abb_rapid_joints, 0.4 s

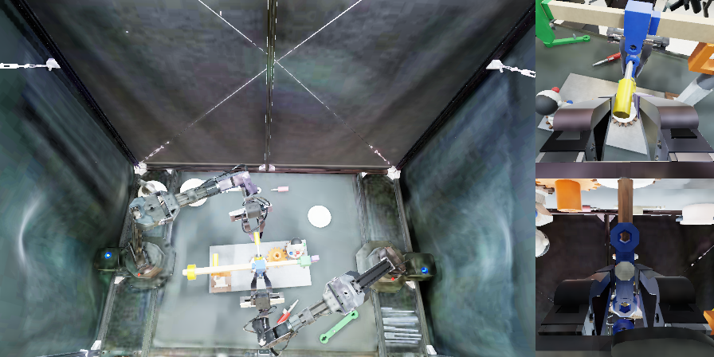R joints 30 49 -24 -70 106 121, -55 21 124, 98 11 -17, -11 99 0, 17. L joints 32 21 -7 -54 95 106, 60 36 205, -81 -21 -55, -29 95 6, 17. Camera -232 12 1256, 45 -1 -90, 1 -100 2
T_ROB_R: MoveAbsJ [29.6,48.8,-23.9,-70.3,106.1,120.8], vmax, fine, tool0;
T_ROB_R: g_MoveTo 17.3;
T_ROB_L: MoveAbsJ [31.8,21.2,-6.8,-54.0,94.8,105.5], vmax, fine, tool0;
T_ROB_L: g_MoveTo 17.1;

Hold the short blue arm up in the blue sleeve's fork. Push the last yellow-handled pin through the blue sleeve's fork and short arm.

T_ROB_R: MoveAbsJ [29.3,45.8,-24.7,-71.2,107.0,119.9], vmax, fine, tool0;
T_ROB_R: g_MoveTo 0.0;
T_ROB_L: MoveAbsJ [30.9,19.3,-6.6,-54.6,93.8,104.6], vmax, fine, tool0;
T_ROB_L: g_MoveTo 0.0;
